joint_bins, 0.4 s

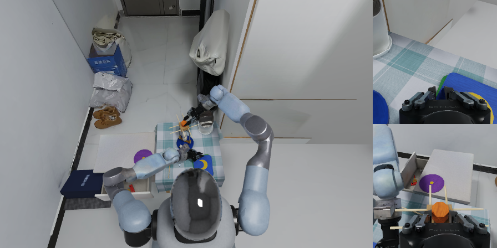R joints 41 72 -94 47 74 6 -73, 595 17 275, -18 69 -70, 97 25 0, 32. L joints 10 -58 53 -85 -54 23 9, 483 -103 19, 26 -71 -66, -90 -42 9, 18. Camera -81 20 1327, 54 -1 -84, -5 -100 -2

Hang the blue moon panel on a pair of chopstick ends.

128 128 128 128 128 128 128 0 130 131 128 123 128 128 125 44
